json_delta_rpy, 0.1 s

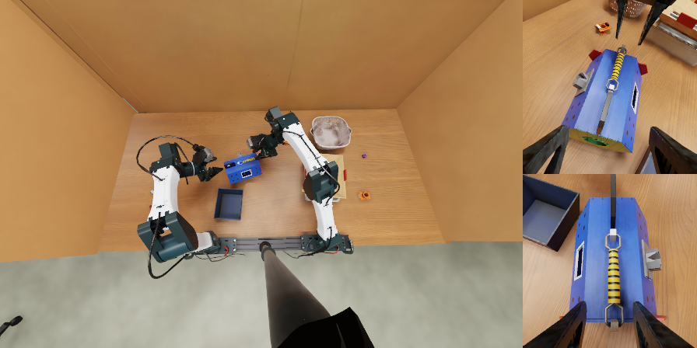R 385 48 161, -20 64 -74, 95 30 1, 38. L 327 215 195, 38 -76 -53, -84 -52 14, 62. Camera 19 35 896, 35 -1 -94, -2 -100 0

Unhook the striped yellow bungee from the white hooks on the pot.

{"right": {"position": {"x": 0.3, "y": -0.1, "z": 0.6}}, "left": {"position": {"x": 0.5, "y": 0.5, "z": -8.1}, "rotation": {"roll": -0.2, "pitch": -0.5, "yaw": -1.8}, "grip": 0.67}}
